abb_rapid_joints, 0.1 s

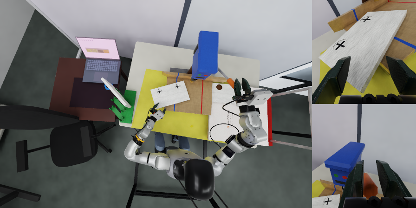R joints -120 -49 25 36 63 66 -12, 430 -133 455, 98 20 -5, 21 -97 9, 21. L joints -4 78 1 -32 -59 24 -1, 319 169 132, 83 -42 -36, -52 -81 -28, 59. Camera 234 196 884, 13 2 -99, 12 -99 0
T_ROB_R: MoveAbsJ [-119.6,-49.1,25.0,36.1,62.6,66.5,-12.0], vmax, fine, tool0;
T_ROB_R: g_MoveTo 20.6;
T_ROB_L: MoveAbsJ [-4.5,78.4,1.1,-31.5,-59.4,23.6,-0.6], vmax, fine, tool0;
T_ROB_L: g_MoveTo 59.4;

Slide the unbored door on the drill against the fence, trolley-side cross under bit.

T_ROB_R: g_MoveTo 19.8;
T_ROB_L: MoveAbsJ [-8.9,75.9,-5.0,-27.0,-54.0,22.5,-2.0], vmax, fine, tool0;
T_ROB_L: g_MoveTo 59.9;
